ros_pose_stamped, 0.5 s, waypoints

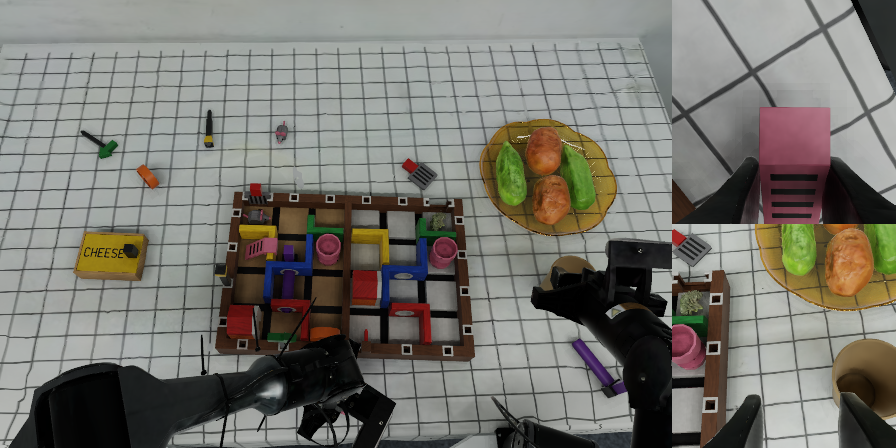R 205 -322 240, 67 -7 -74, -10 -99 0, 31. L 95 -11 40, -1 2 -100, -85 53 1, 26. Camera 0 -2 866, 42 -3 -91, -4 -100 2
right_pose: {position: {x: 0.2048, y: -0.3221, z: 0.2399}, orientation: {x: 0.932, y: -0.047, z: 0.360, w: 0.018}}
right_gripper: {position: 0.0305}
left_pose: {position: {x: 0.0953, y: -0.0109, z: 0.0401}, orientation: {x: -0.487, y: 0.874, z: 0.008, w: 0.001}}
left_gripper: {position: 0.0255}

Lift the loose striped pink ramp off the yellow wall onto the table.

right_pose: {position: {x: 0.2047, y: -0.3220, z: 0.2401}, orientation: {x: 0.932, y: -0.047, z: 0.360, w: 0.018}}
right_gripper: {position: 0.0310}
left_pose: {position: {x: 0.0966, y: -0.0133, z: 0.0404}, orientation: {x: -0.487, y: 0.873, z: 0.005, w: 0.002}}
left_gripper: {position: 0.0000}
